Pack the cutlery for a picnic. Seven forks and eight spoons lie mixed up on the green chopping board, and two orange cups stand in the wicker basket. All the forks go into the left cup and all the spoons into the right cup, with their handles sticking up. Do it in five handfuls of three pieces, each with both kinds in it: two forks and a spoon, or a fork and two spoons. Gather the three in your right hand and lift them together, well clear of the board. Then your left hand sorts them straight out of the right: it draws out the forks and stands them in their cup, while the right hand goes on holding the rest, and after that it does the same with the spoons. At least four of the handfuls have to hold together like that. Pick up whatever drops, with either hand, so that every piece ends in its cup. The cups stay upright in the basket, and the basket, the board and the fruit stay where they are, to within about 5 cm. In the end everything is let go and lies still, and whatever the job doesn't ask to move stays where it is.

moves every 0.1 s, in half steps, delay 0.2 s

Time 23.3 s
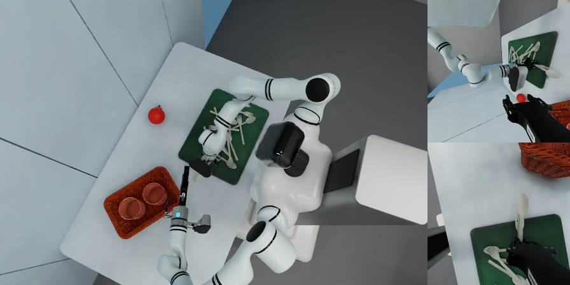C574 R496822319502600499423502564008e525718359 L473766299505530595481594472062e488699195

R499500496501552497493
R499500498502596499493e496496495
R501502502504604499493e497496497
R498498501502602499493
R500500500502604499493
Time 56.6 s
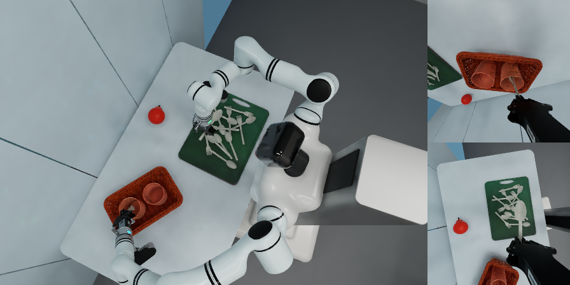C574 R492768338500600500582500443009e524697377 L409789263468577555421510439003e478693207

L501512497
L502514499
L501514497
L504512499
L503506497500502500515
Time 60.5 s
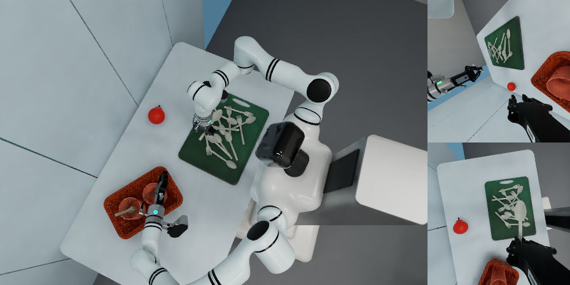C574 R492768338500600500582500443009e524697377 L453767298503545589456581460028e483695199

L545490541521496477500
L545490541521498477500
L546488543521498477500
L543488541521496475500
L543488541521496475500
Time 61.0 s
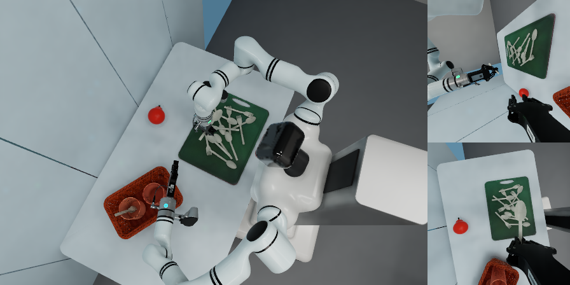C574 R492768338500600500582500443009e524697377 L465764308507527596474594476028e486706201

L543486541521496477500
L541490542518496480500
L541494542516498481500
L538498545510500488500
L535504547504500494500
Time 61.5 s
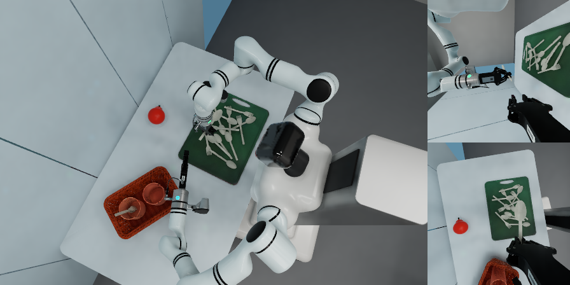C574 R492768338500600500582500443009e524697377 L476762318508509599493599491028e490716204

L520502531
L518502525
L519504529
L522502530
L515502524
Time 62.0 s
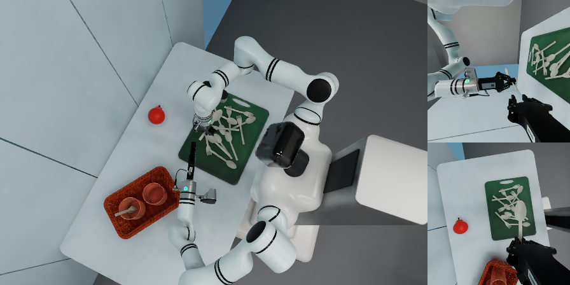C574 R492768338500600500582500443009e524697377 L482763327508508599496600493028e491722207

L514500520
L513498518
L512498515
L509498514
L506498511
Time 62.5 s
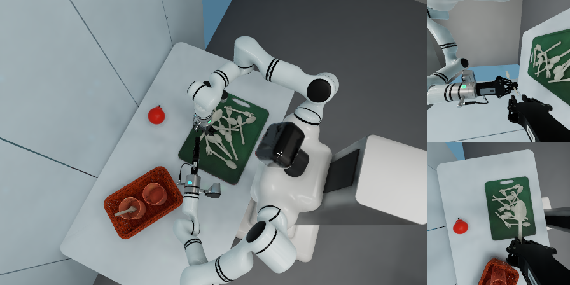C574 R492768338500600500582500443009e524697377 L485764331508508599496600493028e492724209

L506498511
L509498512
L509496514
L505496509500500500472
L502498506501500502472
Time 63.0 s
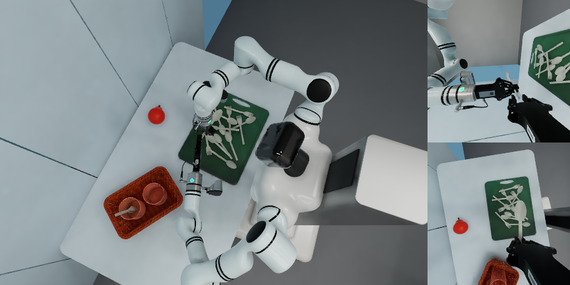C574 R492768338500600500582500443009e524697377 L486764333508508599496600492028e492725210

L499498503503500501484
hold
hold
hold
hold
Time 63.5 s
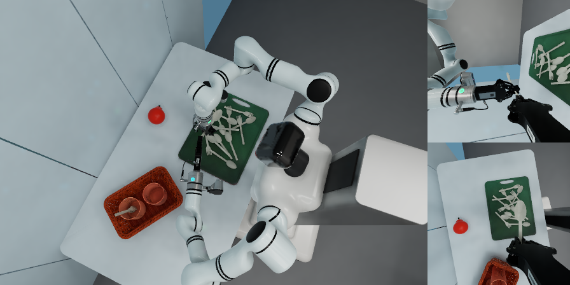C574 R492768338500600500582500443009e524697377 L487764334508507599496600493003e493726210

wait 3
R500500500500498500538
R500500500500498500538
R500500500500500500529
R500500500500500500510
hold
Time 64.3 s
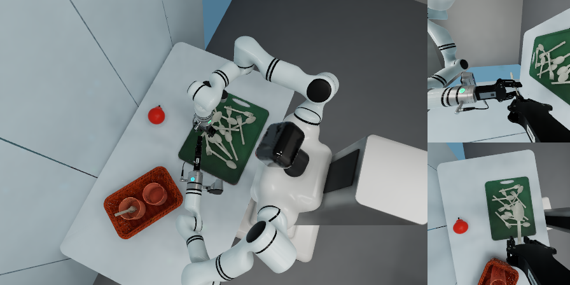C574 R492768338500600500583500444044e524697377 L486764334508507599495600494002e493726211

hold
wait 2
L498502494
L494502489
L485502478498500501500
L479504467496500501500
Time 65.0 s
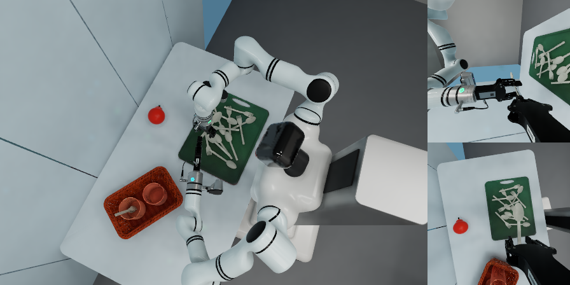C574 R492768338500600500583500444045e524697377 L486764333508507599495600494001e492725210

L471504457494502507500
L467502453491504510500
L464498449490506512500
L466496449489506515500
L468494454485506518500
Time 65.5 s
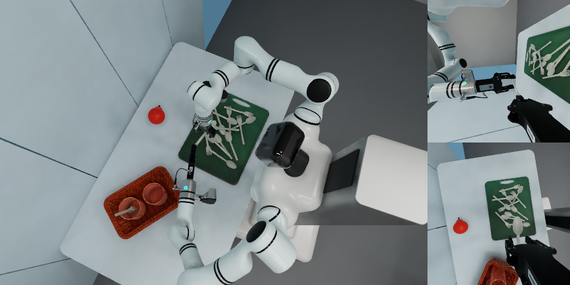C574 R492768338500600500583500444045e524697377 L479764323510513599490599488001e489717206

L470488460484508521500
L468480467479510525500
L470476473476512528500
R502508499500506500471 L469472475477512530500
R503516497500512500471 L467474474475512531500
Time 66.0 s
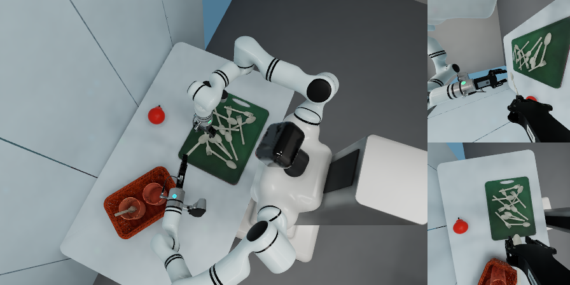C574 R492768338500600500583500444045e524698377 L471761313513531594470592474001e483701202

R506534493500520500482 L467474474475512531500
R509546490499528503500 L467472474475512531500
R513554489499532503500 L466476472476512528500
R515558488498534501500 L462478472480512527500
R514558486498534501500 L458486469483510523500
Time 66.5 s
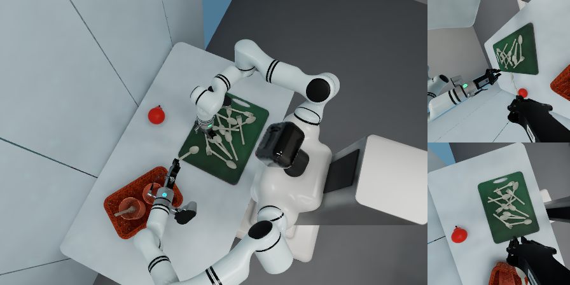C574 R493776337498600501568502427017e526703377 L463755307511554583446574460001e480680203

R514558486498534501500 L454494464486508520500
R514558486498534501500 L454498462485508518500
R514558486498536501500 L454498462485508516500
R513556484498536501500 L454496464487506516500
R513556484498534501500 L454498464487506516500
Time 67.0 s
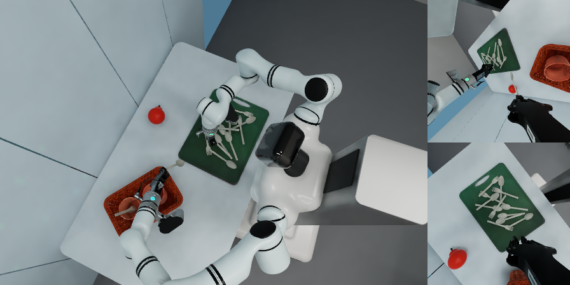C574 R496791335497600501539502408017e530713375 L451754297507567574431557455001e479670206

R512558487498534501500 L454498462487508516500
R515558488498536501500 L454496464487508518500
R514558486498536501500 L456498463485508518500
R514558486498536501500 L456498461485508516500e498502501
R514554486499536503500 L454498464487506516500e498506501
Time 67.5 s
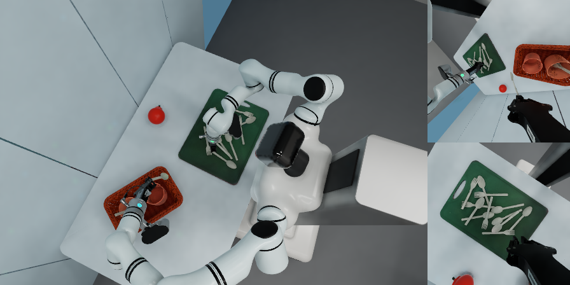C574 R498805333496600502507502400017e536723372 L439754287500576565421540454001e479667208

R512548487498534501500 L460504462488506513500
R509530490498520501500 L476504477492504507500
R506520493498518501500e502502499 L480500486492504507500
R504516494498522501500e498498501 L480500482492504507500
R499512498501520502500 L478498482493504509500
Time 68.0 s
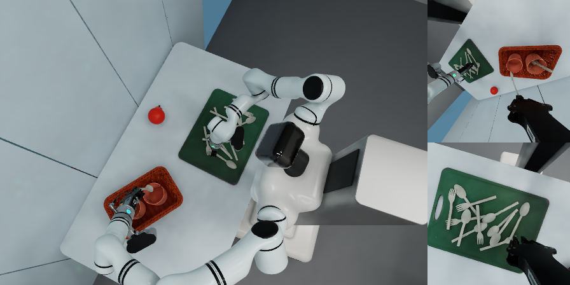C574 R501816330496600502480501402017e540729368 L429753280494581558415527454001e478667209

R500510500501514502500 L486502486496502506500
R505512496498518501500 L488500490497502503500
R503514497498524501500 L487500488495502504500
R502512495498522501500e497500497 L493500492495502504500
R502510495500522500500e495496498 L497500497e500508496
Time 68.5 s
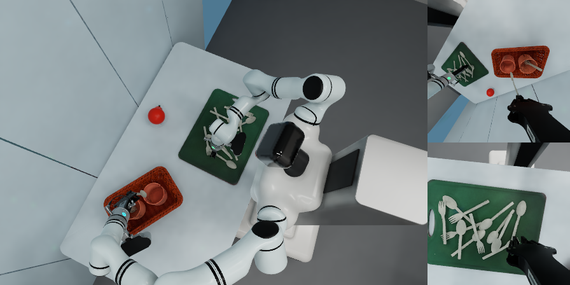C574 R501819330495600503463501407017e541730368 L425753276491583554413520455001e478667210

R500510500501522502500 Le500510494
R501510497501520502500 L505506496
R505510496498516501500 L505504496
R503508497498514501500
R499504498500508500500e492492501
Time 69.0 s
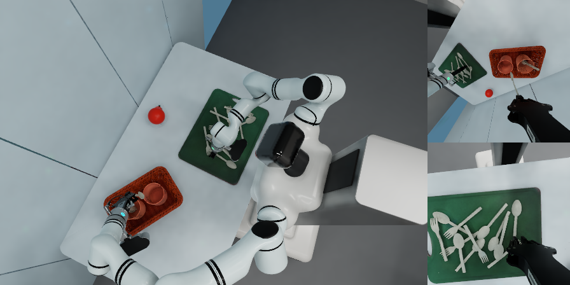C574 R502821330494600504446500416017e541731367 L424753276490584553413518455001e478668210

R499502496e488490502
R496498500
hold
hold
hold
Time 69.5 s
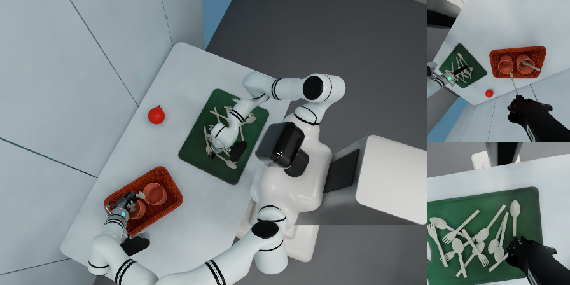C574 R502822329495600504443500418017e540731367 L424753276490584553413518455001e478668209

L501510502
L504518505
L510536509
L512548508
Re488486509 L513556506
Re486484509 L511556507
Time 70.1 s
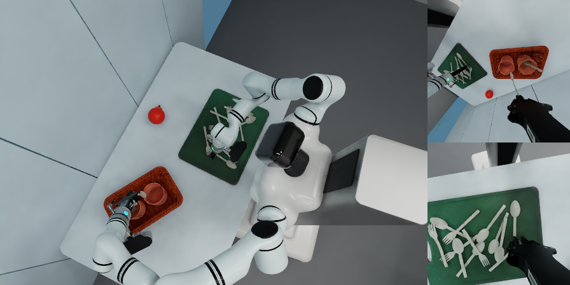C574 R502822329495600504443500418017e540730367 L426759277490584554413518455001e477670209

R494498502 L511556507
L509556507
R504506500 L510556505
R506512500 L510556505
R509520501 L508556505
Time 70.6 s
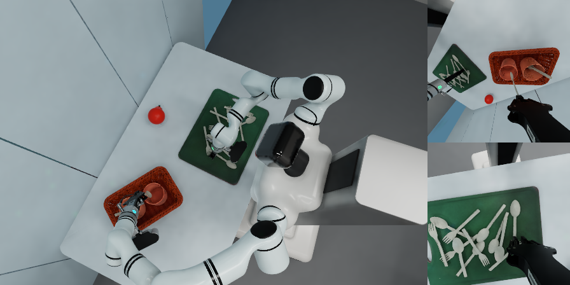C574 R501822329494600504444500417017e539729367 L428773279490584554413518455001e476677210

R509524501e496496501 L508550505
R506518500e493492503 L505534502
R499510503 L503528501
R500510504 L503528501
R501510502 L505526502
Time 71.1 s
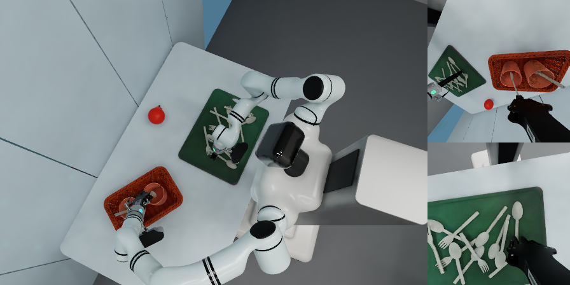C574 R503826329494600504443500418017e539729367 L429783280490584554413518455001e475684211

R503510501 L503522501
R503508501 L500518500
R503506501e489488504 L502512499
R502504499e487486505 L500510500
R495502504 L500512500
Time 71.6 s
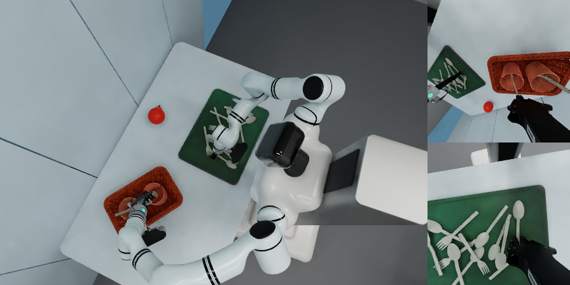C574 R504828329495600504443500418017e539729367 L430787281490584554413519455001e475687211

R498504505 L502514499
R500504504 L502514499
R501504504 L500510500
R501502502500500500483 L499506498500500500517e503512497
R501502502500500500483e491490504 L497504499500500500517e503510497
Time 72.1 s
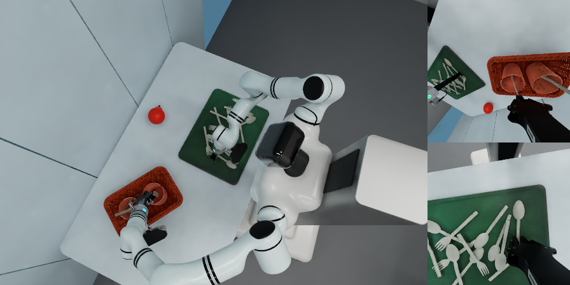C574 R503828329494600504443500418017e538728367 L431790281490584554413519455001e475689212

R501502502500502500492 L501504497500500500512
R499500503500502500492
R501502502500500500492
hold
hold
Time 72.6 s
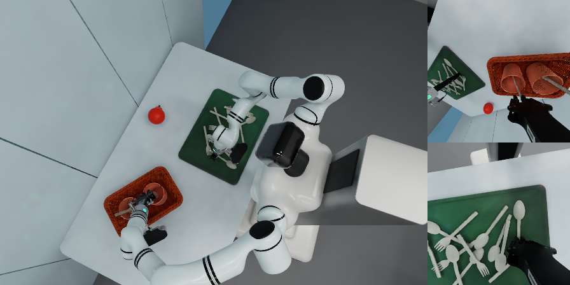C574 R503828329494600503443500418009e537727367 L431790281490584554413519455017e475690211

hold
hold
hold
hold
R501490502 L499490498500500500512
R501480502 L500480494500500500512
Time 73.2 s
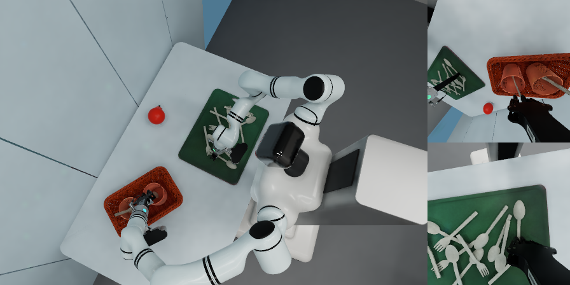C574 R503829329494600503443500418009e537727368 L431790281490584554413519455017e475689211

R506470498499494498492 L505462492500500500507
R514464497499490498492 L507448491
R530474501497478499492 L511446500
R544484503497470499492 L518450513
R555494509499468498492 L528462524502500499500
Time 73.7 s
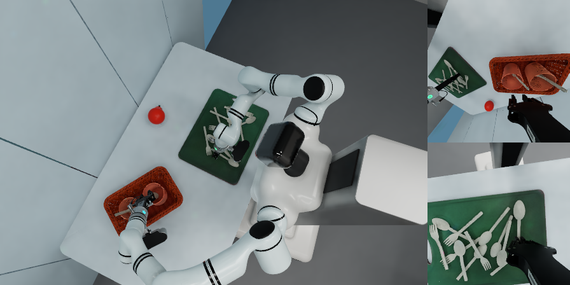C574 R506822330495600503451500413009e537725372 L433781279490584554413519454028e476683208

R556498507497464499492 L530468529503500497500
R553498506497464497492 L537478529509496490500
R549498505497464497492 L535480525513492484500
R537498503497464497492 L541490517517488477500
R530498501497466497492e520504514 L544492515522486473500
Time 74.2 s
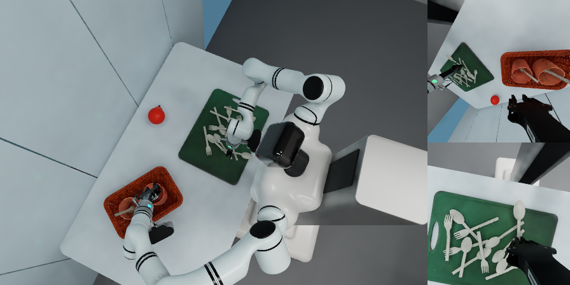C574 R521822332497600501482500402009e541723379 L441773286494581559416528453028e478678205

R522496500497466499492e519508510 L546496515524484472500
R523500500499466496492 L544496514522484473500
R519500499499466496492 L547494517521486471500
R514498497497468499492e511502507 L548494518523486470500
R510496498498476501492e519510506 L545494517523484470500
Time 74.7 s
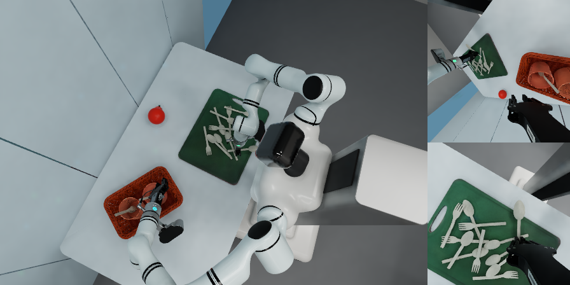C574 R527822333500600499515499401009e543722382 L452771290503568573432555452028e482685199

R511498496497488499492 L544494514521484471500
R504498494497448499492 L547492517524486472500
R500498496498404501492 L548492518524486472500
R492496501500400504492e482484498 L545492517522486473500
R491496499498414505492e497498499 L538490516519488476500
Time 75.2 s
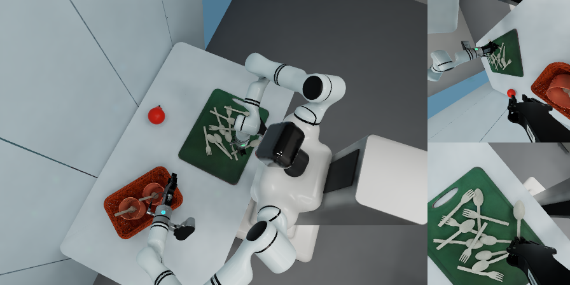C574 R530822333502600498559497419009e543720383 L462769295507550586455579458028e487694194

R502500495498440501492 L528494513515492482500
R502498495498448501492 L523494511514494486500
R496498495499448503492e501504497 L521494509512494487500
R497498497501454502492e511514500 L517498506508494488500
R504500494499466498492 L514496508507494491500
